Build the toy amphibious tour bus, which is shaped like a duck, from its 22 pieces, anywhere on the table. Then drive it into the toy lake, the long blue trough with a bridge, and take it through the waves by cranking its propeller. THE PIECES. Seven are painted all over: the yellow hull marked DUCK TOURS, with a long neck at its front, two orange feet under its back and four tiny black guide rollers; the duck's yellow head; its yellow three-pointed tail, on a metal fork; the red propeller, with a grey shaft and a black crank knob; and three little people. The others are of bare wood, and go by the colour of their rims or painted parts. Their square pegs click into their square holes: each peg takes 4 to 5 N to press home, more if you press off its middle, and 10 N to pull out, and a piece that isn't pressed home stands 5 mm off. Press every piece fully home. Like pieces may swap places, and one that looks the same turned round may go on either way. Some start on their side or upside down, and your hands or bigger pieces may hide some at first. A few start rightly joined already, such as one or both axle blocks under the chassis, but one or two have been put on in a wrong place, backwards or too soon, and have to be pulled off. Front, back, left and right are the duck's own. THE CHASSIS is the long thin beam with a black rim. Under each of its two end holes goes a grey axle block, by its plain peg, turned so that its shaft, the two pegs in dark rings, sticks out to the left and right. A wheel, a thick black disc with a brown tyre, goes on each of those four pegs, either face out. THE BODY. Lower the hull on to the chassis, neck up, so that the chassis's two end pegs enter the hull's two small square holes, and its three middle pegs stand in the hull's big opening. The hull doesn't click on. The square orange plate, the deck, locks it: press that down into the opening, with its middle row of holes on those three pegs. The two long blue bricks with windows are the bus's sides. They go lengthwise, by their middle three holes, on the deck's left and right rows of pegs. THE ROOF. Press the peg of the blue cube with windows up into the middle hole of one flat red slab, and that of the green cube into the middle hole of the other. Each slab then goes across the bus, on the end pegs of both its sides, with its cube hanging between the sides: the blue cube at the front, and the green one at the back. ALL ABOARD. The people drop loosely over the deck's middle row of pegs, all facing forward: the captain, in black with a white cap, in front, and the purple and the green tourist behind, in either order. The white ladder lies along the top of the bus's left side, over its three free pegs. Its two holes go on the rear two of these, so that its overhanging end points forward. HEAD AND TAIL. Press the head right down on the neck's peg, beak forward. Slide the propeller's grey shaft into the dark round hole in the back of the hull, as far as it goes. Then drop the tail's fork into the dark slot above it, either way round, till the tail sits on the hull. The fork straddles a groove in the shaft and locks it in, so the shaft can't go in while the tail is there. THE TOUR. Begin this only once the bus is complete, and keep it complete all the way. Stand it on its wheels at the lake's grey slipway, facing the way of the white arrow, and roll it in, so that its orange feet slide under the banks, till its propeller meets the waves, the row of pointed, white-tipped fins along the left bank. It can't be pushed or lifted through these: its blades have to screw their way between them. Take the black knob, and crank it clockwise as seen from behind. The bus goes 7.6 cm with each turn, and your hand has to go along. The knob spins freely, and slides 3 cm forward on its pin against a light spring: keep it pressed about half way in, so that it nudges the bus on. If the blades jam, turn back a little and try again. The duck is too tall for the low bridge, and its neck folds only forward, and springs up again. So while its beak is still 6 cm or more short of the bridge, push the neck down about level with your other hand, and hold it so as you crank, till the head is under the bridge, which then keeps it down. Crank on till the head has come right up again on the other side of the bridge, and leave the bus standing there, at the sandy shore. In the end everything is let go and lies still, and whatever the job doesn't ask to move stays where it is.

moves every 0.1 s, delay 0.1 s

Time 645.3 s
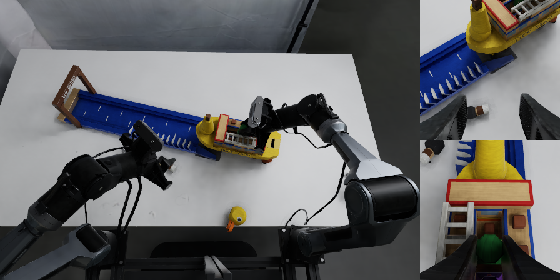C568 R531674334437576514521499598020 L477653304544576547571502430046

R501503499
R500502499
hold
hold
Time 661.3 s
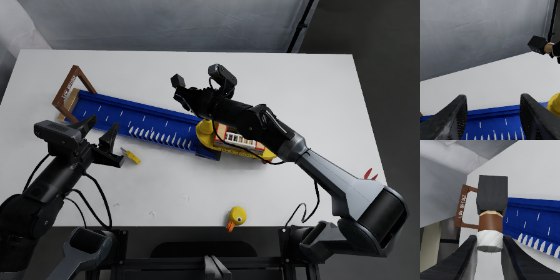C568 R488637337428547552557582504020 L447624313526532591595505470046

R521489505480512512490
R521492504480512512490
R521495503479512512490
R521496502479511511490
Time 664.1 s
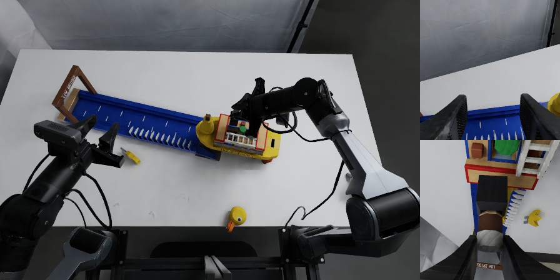C568 R522655334437575521481511402020 L447624313526532591595505470046

R499517497495501500490
R500519498495501500490
R500518499496501500490
R500515500497501500490
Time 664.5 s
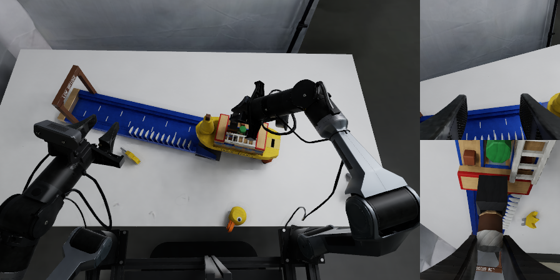C568 R522658333437575519481508402020 L447624313526532591595505470046

R499512501
R499510501
R499509501
R499509500
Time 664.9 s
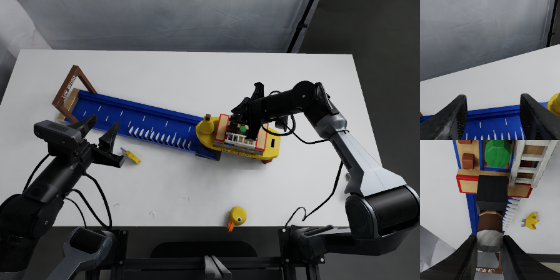C568 R522659333437575518481508402020 L447624313526532591595505470046

R499509500
R500510500
R500509500
R499509501
R499509501
R499509501
R500509501
R499509501
R500507500
R500506500
R500506500
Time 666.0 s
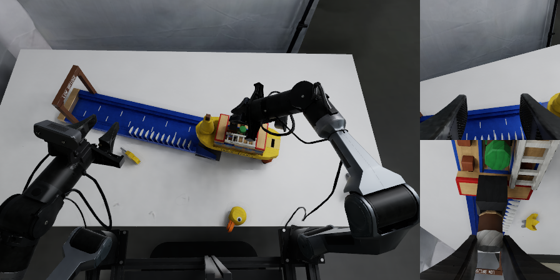C568 R522660333437576518480507402020 L447624313526532591595505470046

R500506500
R500506500
R500506500
R500505500
R500503500
hold
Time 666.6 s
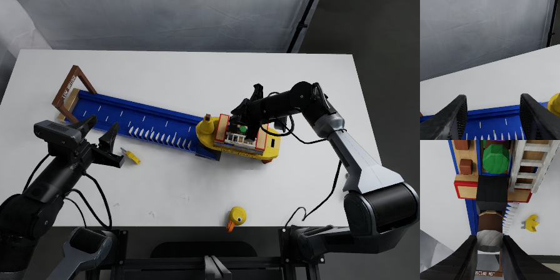C568 R522661333437576517480506402020 L447624313526532591595505470046

hold
hold
R499500499
R499499499500500501490
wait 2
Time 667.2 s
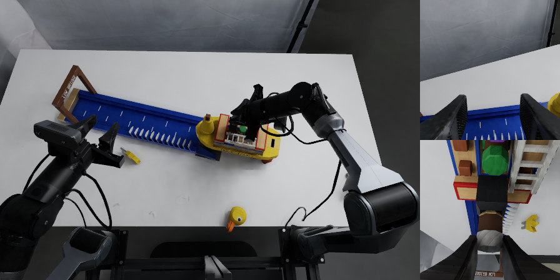C568 R522661333437576517480506402020 L447624313526532591595505470046

R500502500
R500505500
R500506500
R500507500
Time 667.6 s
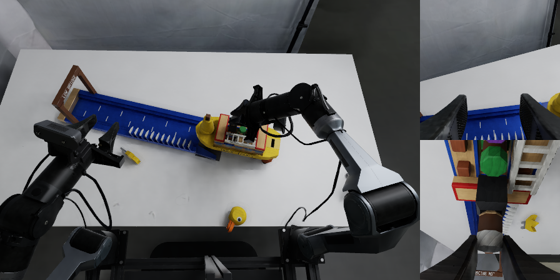C568 R522662333437575517480506402020 L447624313526532591595505470046

R499508499
R499508499
R499507499
R499505499
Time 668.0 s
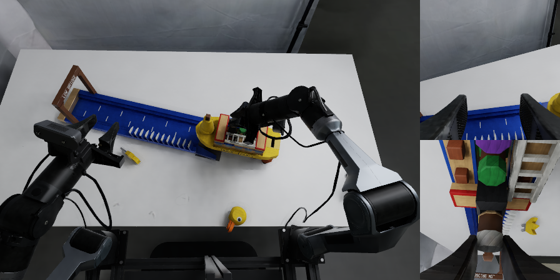C568 R522664333437575518480506402020 L447624313526532591595505470046

R499504499
R499504499
R499504500
R499504500
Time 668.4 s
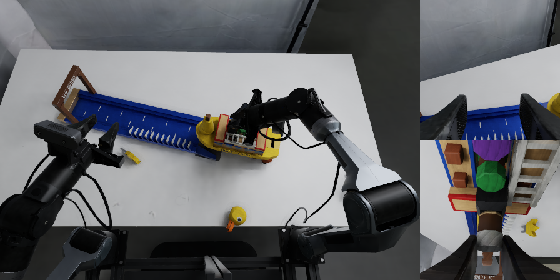C568 R522666332437575518479506402020 L447624313526532591595505470046

R499506500
R499508500
R499508499
R499508500
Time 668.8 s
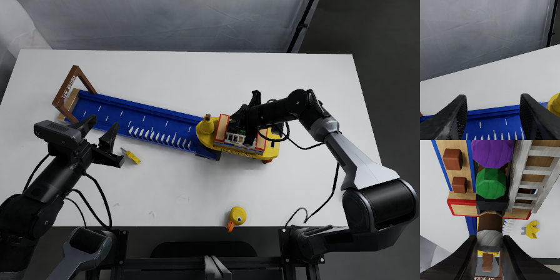C568 R522668332437575518480506402020 L447624313526532591595505470046

R500508500
R500507501
R500505501
R500504501
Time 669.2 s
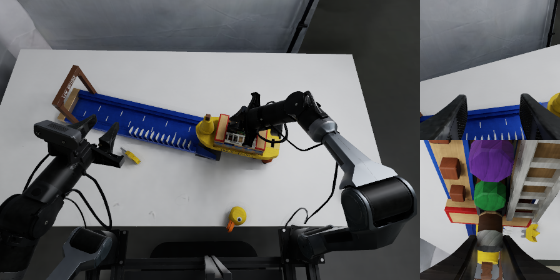C568 R522670333437575517480506402020 L447624313526532591595505470046

R500504500
R500504500
R500504500
R500504500
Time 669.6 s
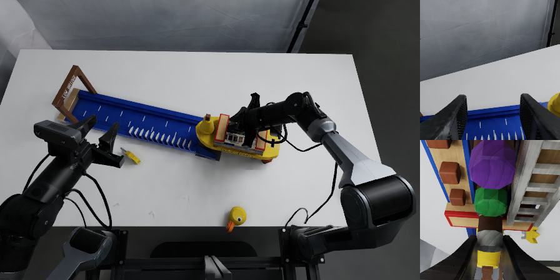C568 R522671333437575518480506402020 L447624313526532591595505470046

R500505500
R500506500
R500508499
R501508499499499499490
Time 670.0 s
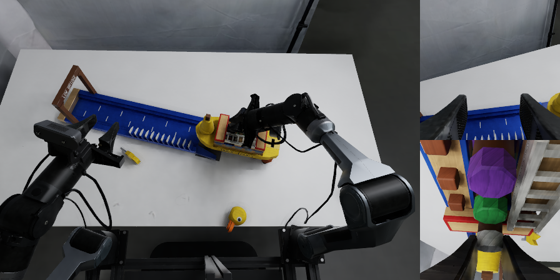C568 R522673333437575518480506402020 L447624313526532591595505470046

R501506499
R500503500
hold
hold
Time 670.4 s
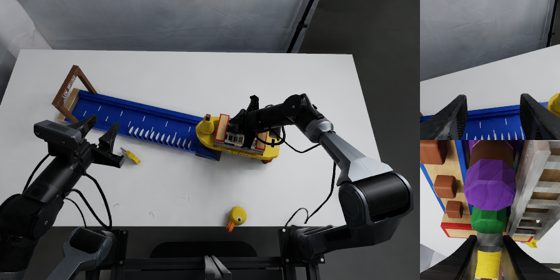C568 R522675333437576517480505402020 L447624313526532591595505470046

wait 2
R500499500
R500498500
R500497500501500500490
R500496501
R500497501501500501524
R500497500500500501524
R500497500500500501518
R499497500
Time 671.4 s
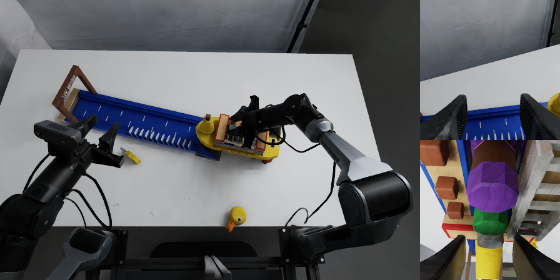C568 R522675333437576517480505402040 L447624313526532591595505470046

R499497500
R499497500
R499497500
R503492499
R506487498
R512480495
R516474492
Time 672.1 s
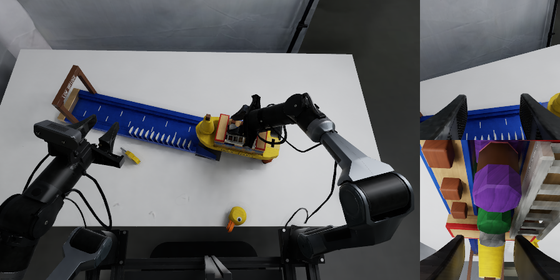C568 R524673333437575518479505402042 L447624313526532591595505470046

R513475487501496498500
R508479482502493496500
R498488474503488494508
R489495468504484492508
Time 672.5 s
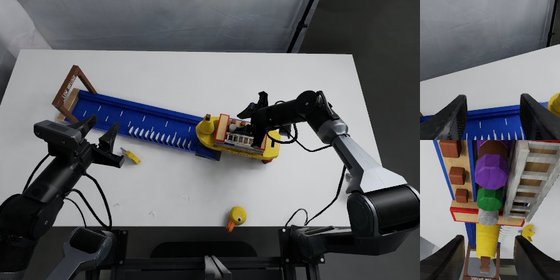C568 R527667330437576517483508402044 L447624313526532591595505470046

R483501463505481491509
R482506460505479490506
R484509459506478490508
R486510460506477490506
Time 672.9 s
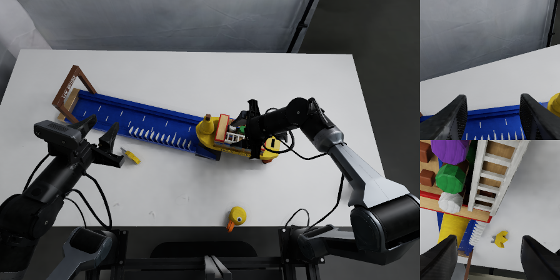C568 R523667320441580509503514401056 L447624313526532591595505470046

R489512460506477490509
R492513460506477490506
R495515460505477489508
R497516460505478489506
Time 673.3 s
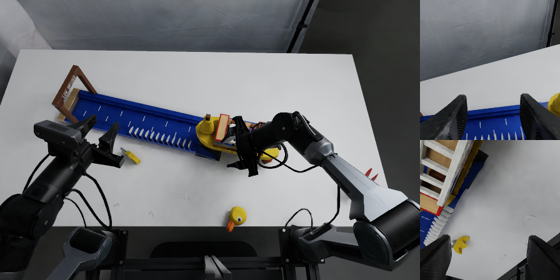C568 R519671310448585501525517405065 L447624313526532591595505470046

R500518460505478489507
R503519461504478489500
R506521462504477489500
R509521463504477490500
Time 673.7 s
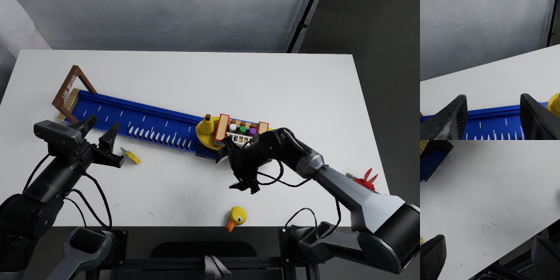C568 R518677295460591492552515416074 L447624313526532591595505470046

R512522464504478489500
R513522465503478489500
R515520469503479490500
R515517474503481491500
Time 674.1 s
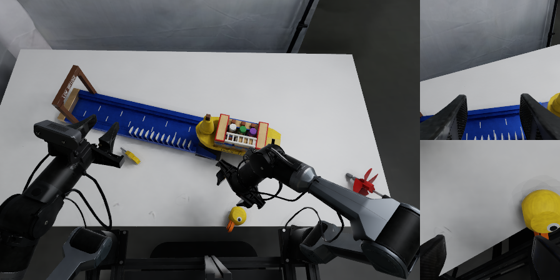C568 R522684284474595485572509431074 L447624313526532591595505470046

R514514480503485493500
R512511484503487494500
R511509487503489496500
R509507490503490496500
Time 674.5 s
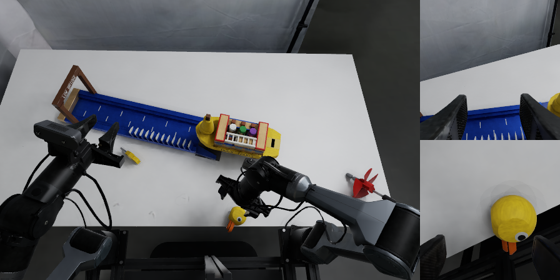C568 R526689277483597482582504443074 L447624313526532591595505470046

R508506492502492497500
R507505493502493497500
R506503496502495498500
R506503496502495498500
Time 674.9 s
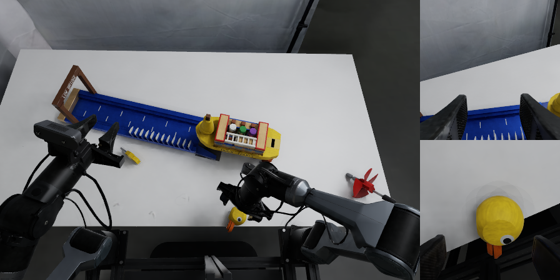C568 R528691274489598482587501450074 L447624313526532591595505470046

R506503496502494498500
R507504494502493498500
R506503495502494498500
R504502497502496499500
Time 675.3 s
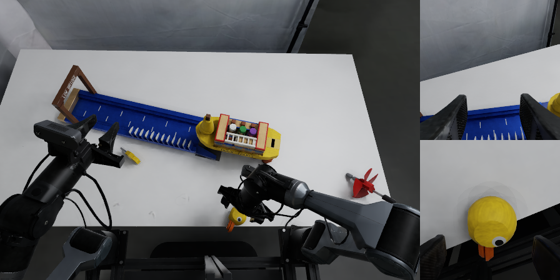C568 R529692273492598482589499454074 L447624313526532591595505470046

R503500500
R502500500
R502500500
R502500500
R502500500
R502500500
R502500500
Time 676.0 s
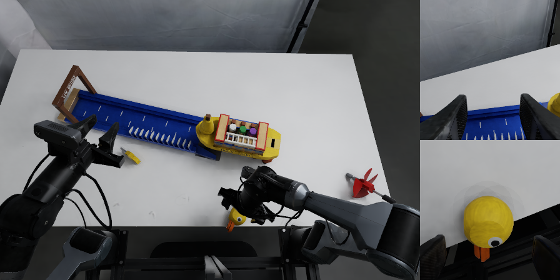C568 R530692272492598482590499456074 L447624313526532591595505470046

hold
hold
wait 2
R500505500
R499510499
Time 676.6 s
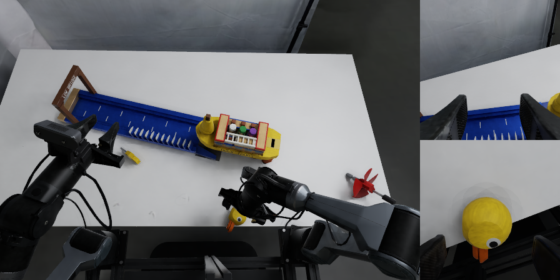C568 R530692272493598483590499456074 L447624313526532591595505470046

R498517498
R497523496
R497525496
R496524496
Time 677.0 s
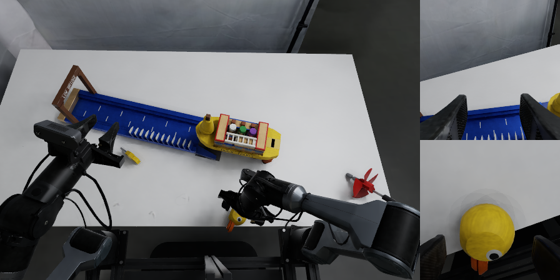C568 R530697272493599485590500457074 L447624313526532591595505470046

R496519496
R497515496
R498511497
R499509497
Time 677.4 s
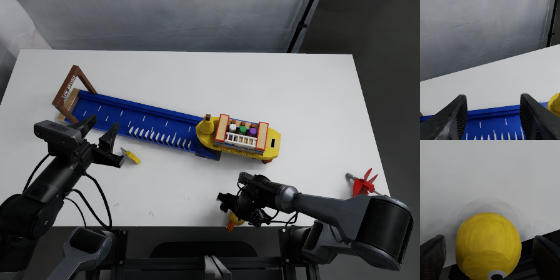C568 R529703271492599485591501458074 L447624313526532591595505470046

R499506497
R500504497
R500503498
R500503498
